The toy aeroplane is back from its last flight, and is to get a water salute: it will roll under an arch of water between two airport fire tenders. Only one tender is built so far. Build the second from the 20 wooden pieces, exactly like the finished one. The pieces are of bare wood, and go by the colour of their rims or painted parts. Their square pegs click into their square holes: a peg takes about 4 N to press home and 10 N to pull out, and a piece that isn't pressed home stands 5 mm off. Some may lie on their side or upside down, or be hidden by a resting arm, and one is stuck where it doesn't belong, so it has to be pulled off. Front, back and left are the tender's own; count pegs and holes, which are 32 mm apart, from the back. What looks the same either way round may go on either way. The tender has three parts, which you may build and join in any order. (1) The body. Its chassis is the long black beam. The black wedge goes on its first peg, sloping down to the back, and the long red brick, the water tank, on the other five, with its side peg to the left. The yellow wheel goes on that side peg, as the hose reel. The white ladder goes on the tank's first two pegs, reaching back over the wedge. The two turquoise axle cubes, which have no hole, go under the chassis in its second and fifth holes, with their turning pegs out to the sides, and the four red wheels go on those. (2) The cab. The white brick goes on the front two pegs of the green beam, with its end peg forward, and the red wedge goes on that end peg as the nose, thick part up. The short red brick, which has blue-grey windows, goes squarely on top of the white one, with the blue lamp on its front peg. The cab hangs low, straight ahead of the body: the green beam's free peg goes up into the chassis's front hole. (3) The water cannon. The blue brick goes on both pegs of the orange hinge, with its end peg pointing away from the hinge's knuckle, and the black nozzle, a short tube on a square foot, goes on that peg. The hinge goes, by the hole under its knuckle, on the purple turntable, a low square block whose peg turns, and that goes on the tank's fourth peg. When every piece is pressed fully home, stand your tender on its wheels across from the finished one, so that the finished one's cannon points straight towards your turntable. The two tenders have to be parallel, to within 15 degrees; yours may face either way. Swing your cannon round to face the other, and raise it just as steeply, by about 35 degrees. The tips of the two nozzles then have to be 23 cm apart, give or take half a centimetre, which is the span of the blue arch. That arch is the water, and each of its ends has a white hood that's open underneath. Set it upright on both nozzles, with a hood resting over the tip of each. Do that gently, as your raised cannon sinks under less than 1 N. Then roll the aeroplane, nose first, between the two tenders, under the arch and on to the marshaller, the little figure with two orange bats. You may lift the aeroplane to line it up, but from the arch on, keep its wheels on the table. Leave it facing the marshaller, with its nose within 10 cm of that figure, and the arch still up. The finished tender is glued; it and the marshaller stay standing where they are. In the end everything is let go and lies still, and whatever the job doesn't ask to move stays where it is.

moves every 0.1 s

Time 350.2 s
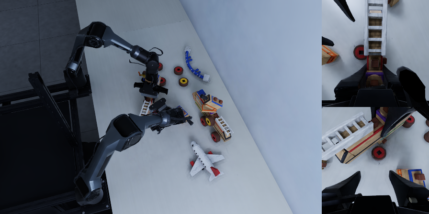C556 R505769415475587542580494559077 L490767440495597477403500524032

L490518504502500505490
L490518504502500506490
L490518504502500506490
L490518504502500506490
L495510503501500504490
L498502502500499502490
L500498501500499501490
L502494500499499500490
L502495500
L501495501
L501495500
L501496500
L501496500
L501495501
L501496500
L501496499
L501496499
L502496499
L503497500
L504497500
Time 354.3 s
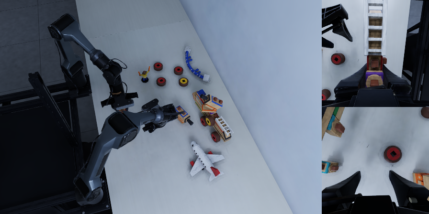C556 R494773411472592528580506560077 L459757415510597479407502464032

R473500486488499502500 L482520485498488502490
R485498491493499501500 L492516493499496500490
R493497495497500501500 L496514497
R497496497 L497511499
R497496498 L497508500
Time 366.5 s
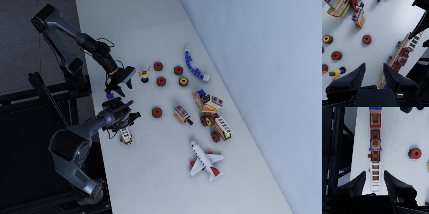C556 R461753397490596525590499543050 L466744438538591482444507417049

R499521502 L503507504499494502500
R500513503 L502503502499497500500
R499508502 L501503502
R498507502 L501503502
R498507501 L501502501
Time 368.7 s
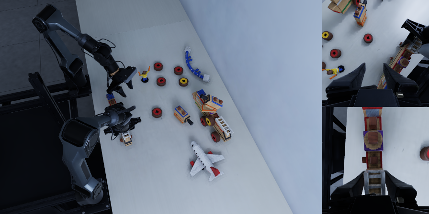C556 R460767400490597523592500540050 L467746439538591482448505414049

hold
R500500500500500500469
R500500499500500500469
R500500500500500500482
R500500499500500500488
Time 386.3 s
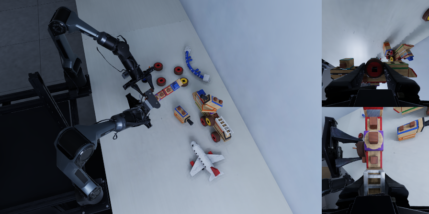C556 R481742415503575566557553437032 L488743437550571450581481555051

L499498504
L499499504
L500499504
L499499503
L499499502500500499490
L500499502
L501500501
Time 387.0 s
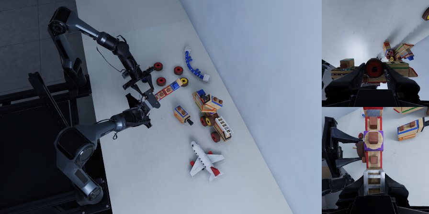C556 R481742415503575566557553437032 L487743437550571450582480554051

hold
L502500500
hold
hold
hold
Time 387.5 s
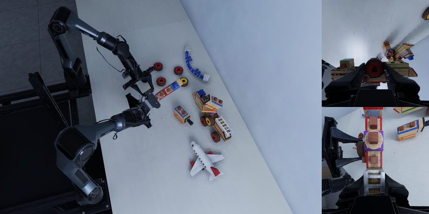C556 R481742415503575566557553437032 L487743437550571450582480554051

hold
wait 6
L498499503
L496497505
L496497505
L495496506500501501490
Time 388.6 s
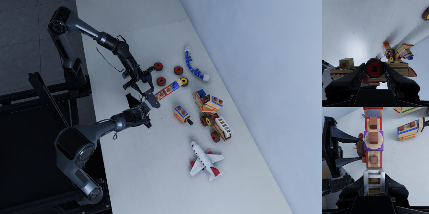C556 R481742415503575566557553437032 L488743437550571450581480555051

L496497505
L497497505
L499496504
R502500499 L499497503
R502500499 L500498502
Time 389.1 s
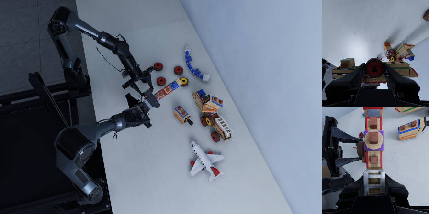C556 R480742415503575566557553438032 L487743438549571450582481553051

R502500499 L502498501
R502500499 L503499501
R502500499 L503499501
L504499500
L504500499
L504500499
L504499500
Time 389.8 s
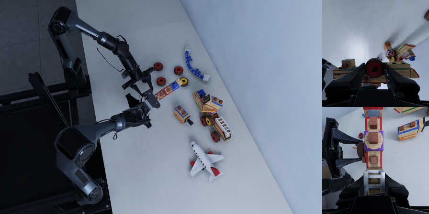C556 R481742415503575566557553437032 L487744437548571449583482553051

L504498500
L504498500
L503498500
L503499501
L502499501
L502499501
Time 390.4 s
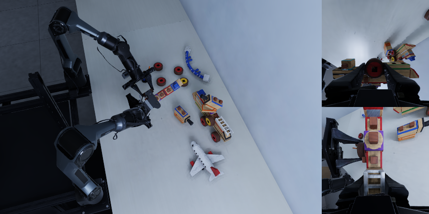C556 R481742415503575566557553437032 L487744437548571449583482553051

L502499501
hold
hold
hold
hold
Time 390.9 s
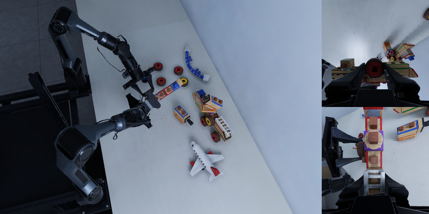C556 R481742415503575566557553437032 L488743437549571450582481553051

hold
L497499501
L494497501500499499490
L496498502
L498498503499499500490
L498499503
L499499502
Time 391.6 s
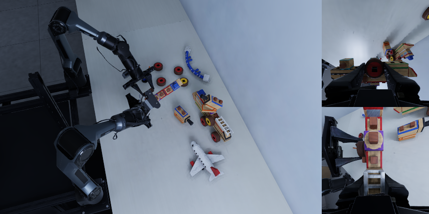C556 R481742415503575567557553437032 L488743437550571450582480554051

L498499501
L498499500
L499500499
L499501498
L500501499
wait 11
L498498502
L496495505
L496495505
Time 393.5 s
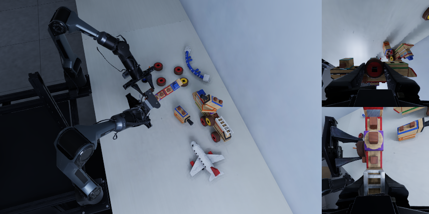C556 R481742415503575567557553437032 L488743437550570450582481555051

L497496505
L497498502
L498499500
L498499501
L499499502
L499499502
L498499502
L498499502
L499499502
L499499502
L499499502
L499499502
L499499502
hold
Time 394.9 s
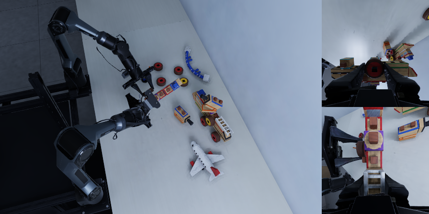C556 R481742415503575567557553438032 L487743437550570450582481555051

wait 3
L500502500501501499490
L500502500
hold
hold
L502501498
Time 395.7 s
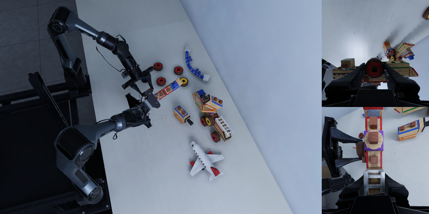C556 R481742415503575567557553438032 L487743437550571450582480553051

L503502497
L502502498
L502502498
L502502498
L501503498
L501503498
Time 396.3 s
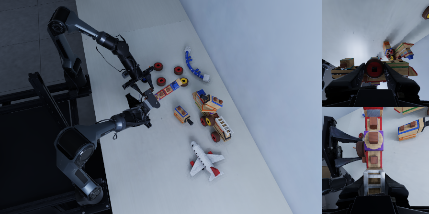C556 R481742415503575567557553438032 L487743437550570450582480554051

L501503498
L501502499
L501502499
L500502499
hold
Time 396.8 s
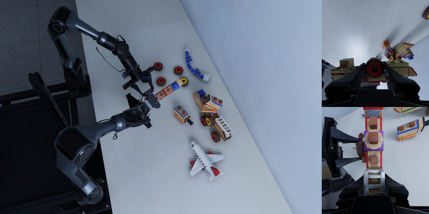C556 R481742415503575567556554437032 L487743437550570450582480554051

hold
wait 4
L499497501
L498495502
L499496503
L499497503
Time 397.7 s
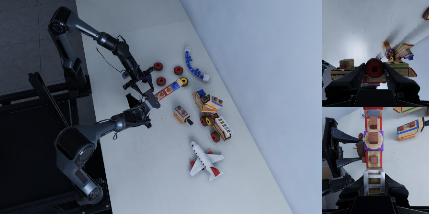C556 R481742415503575567556554437032 L488744437550571450582480554051

L500497504
L500498504
L500498503
L499498502500502499490
L500498501
L501499500
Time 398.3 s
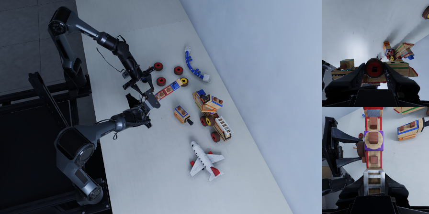C556 R481742415503575567557553437032 L487743437550570450582479553051

hold
L502500500
hold
hold
hold
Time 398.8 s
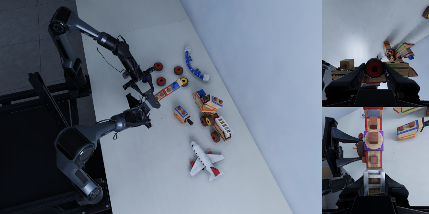C556 R481742415504575567556553437032 L488744437550570449582479553051

hold
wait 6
L499498500
L499498501
L501497501
L503497502500499500490
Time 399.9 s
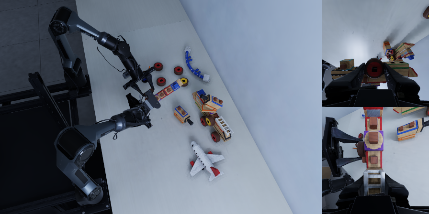C556 R481742415504575567556553437032 L488744437550570449582480553051

L503497502
L502498502
L501497502
R501501498 L501497502
R501501499 L500498501
L500498500
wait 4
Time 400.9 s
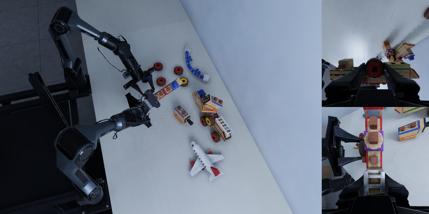C556 R481742415503574567557554438032 L488744437549570449582481553051

hold
hold
hold
hold
hold
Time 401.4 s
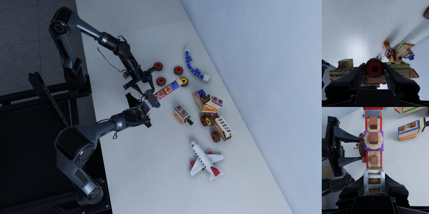C556 R481742415503574567557554438032 L488744437550570449582480553051

hold
R497498502500499500490 L500501497500501500490
R493496504501497500490 L500504494
R490492506502496500490 L499504493500502501490
R486489509503494500490 L498505492
R484488510503493499490 L498506492498502502490
R483486511504492499490 L497506491498502503490
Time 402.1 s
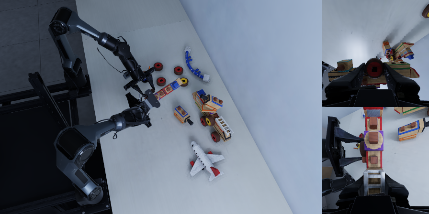C556 R480741415503574567557554438032 L489744437551570450582478553051

R483487510503493499490 L497506492498502503490
R484489509503493500490 L497506492498502503490
R485489509503494500490 L497506492498502503490
R485489509503493499490 L497506492498502503490
R485489509503493499490 L497506492498502503490
R485489509503493499490 L497506492498502503490
R492494505502496500490 L497503497499501502490
R499499501500499500490 L497500501499500501490
R502502499500500500490 L497499503
R505504497499502500490 L497498505499499501490
R504504497 L497498505
R504503498 L497499504
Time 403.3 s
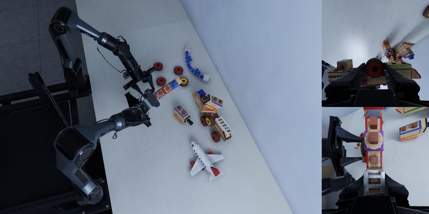C556 R480741416503574567557554438032 L488743437550570450582479553051

R503503498 L498499504
R504504498 L499499504
R504503498 L499499504
R504503498 L499499504
R503503498 L498499503
R504503498 L498500502
R504503498
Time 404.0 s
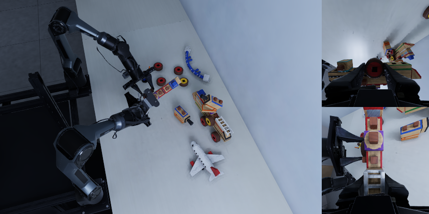C556 R479741416502574567558554439032 L488743437550570450582480553051

R503503498
R503503498
R503503498
R503503498
R503503498
R503502498
R503502498
R503502498
R503502498
R502502498
R502502498
R502502499
R502502499
R502502499
R502501499
R502501499
R502501499
R502501499
R502501499
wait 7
L500501500
L500501500500500500518
L500501500500500500518
L500501500501500500511
R489491508502494498490 L499503497
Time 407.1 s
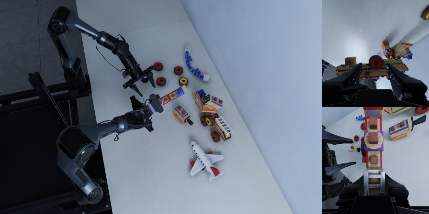C556 R484745412507576565551553432032 L488743438551570450581479554067

R485487511503492498490 L500503497
R487488510503492498490 L500503498
R491489507502495499490 L500503498
R495491504502497500490 L500503498
R497495502 L498499501
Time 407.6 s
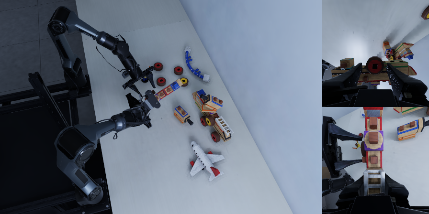C556 R481742415503575566557553437032 L487743438550570450582479554067

L495495504
R495500504501504504490 L491486511501501500500
R491499508502508507490 L487477517501501498500
R491501510503514511490 L499475532513510491500
R494503510504518512490 L513476544526518484500
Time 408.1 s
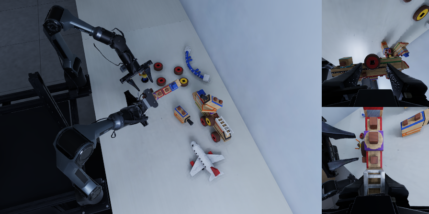C556 R477741417502574568550558436032 L485738442550571451583476551067

R498505506503518511490 L523482551536525481500
R500506503502515509490 L526487553540528481500
R501506501500510505490 L524496551541530485500
R502505499500506502490 L522504549541532489500
R503504499499503500490 L520510546540534493500
